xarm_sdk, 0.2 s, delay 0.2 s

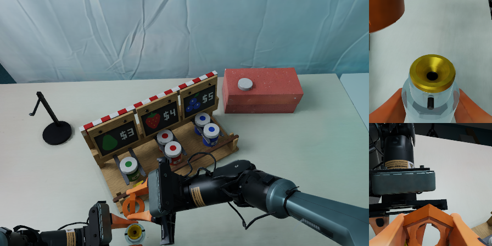R 187 47 209, 1 91 -40, 99 4 10, 43. L 159 61 90, 20 -84 -50, -98 -19 -8, 46. Camera -13 -46 746, 59 -3 -80, -5 -100 0
right.set_servo_cartesian([186.8, 46.6, 208.8, 165.5, -65.3, 105.2])
right.set_gripper_position(370)
left.set_servo_cartesian([158.6, 60.6, 90.3, -171.0, -59.3, -86.8])
left.set_gripper_position(391)

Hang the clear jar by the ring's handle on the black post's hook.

right.set_servo_cartesian([160.3, 44.8, 205.2, 165.5, -65.4, 111.6])
right.set_gripper_position(0)
left.set_servo_cartesian([158.7, 59.7, 92.7, -171.1, -59.9, -86.7])
left.set_gripper_position(6)
